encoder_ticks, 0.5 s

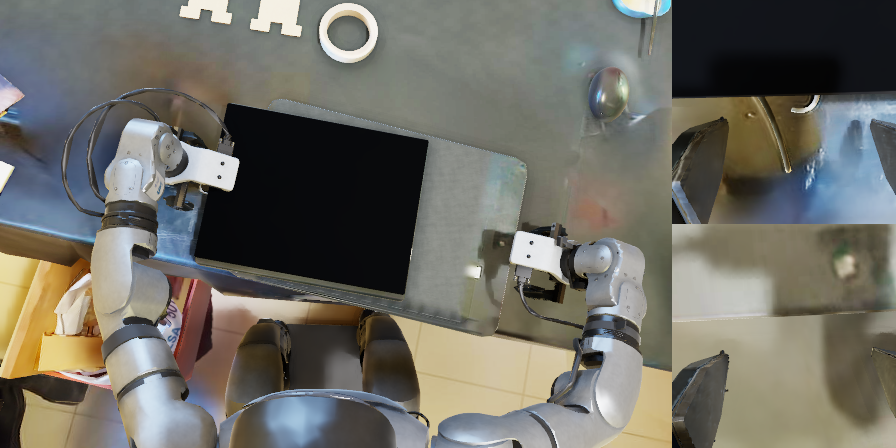R joints -21 -59 16 40 -6 -16 71, 216 -326 13, 6 29 -96, 97 -24 -1, 79. L joints -66 40 -43 60 25 -14 -77, 339 201 30, -4 -13 -99, -98 19 2, 80. Camera 159 13 868, 13 -4 -99, 1 -100 4
1806,1372,2234,2506,1984,1871,2857,79,1300,2502,1562,2731,2328,1891,1173,80

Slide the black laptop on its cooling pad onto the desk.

1854,1370,2222,2399,2007,1937,2849,80,1334,2491,1583,2627,2295,1955,1156,80
